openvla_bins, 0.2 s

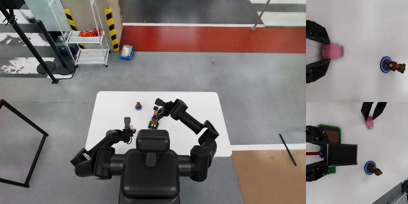R 36 111 1457, -48 32 82, 30 -82 49, 32. L -194 239 1476, 0 0 100, 100 1 0, 39. Camera 1384, 1 -54 -84

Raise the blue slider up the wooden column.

128 128 128 128 128 128 0 128 128 128 128 128 128 0
